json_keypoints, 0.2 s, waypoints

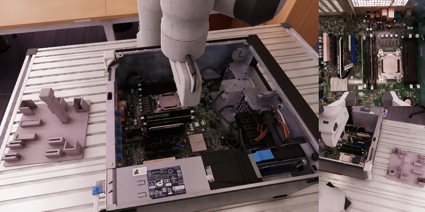R 264 156 144, 0 1 -100, -89 -46 0, 27. Camera 595 219 510, -55 -20 -81, -32 95 -1
{"arm": {"points": [265.0, 154.5, 264.1, 285.2, 166.3, 144.1, 243.8, 145.2, 144.1]}}

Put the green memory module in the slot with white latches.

{"arm": {"points": [263.1, 153.9, 265.1, 285.8, 164.9, 145.1, 241.5, 142.2, 145.0]}}
